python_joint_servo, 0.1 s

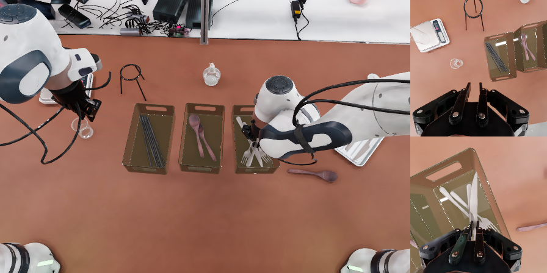R joints 26 22 11 -128 -9 149 66, 427 -198 47, -1 -2 -100, -38 -93 2, 12. L joints -11 -17 -14 -139 -4 122 -8, 403 345 264, 0 0 -100, -24 -97 0, 27. Camera -5 5 961, 45 -1 -89, 1 -100 2
right.servo_j([0.452, 0.388, 0.194, -2.232, -0.163, 2.593, 1.157])
right.gripper.move(0.012)
left.servo_j([-0.186, -0.293, -0.244, -2.421, -0.068, 2.127, -0.137])
left.gripper.move(0.027)

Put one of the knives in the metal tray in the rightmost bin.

right.servo_j([0.456, 0.434, 0.189, -2.207, -0.169, 2.631, 1.162])
right.gripper.move(0.000)
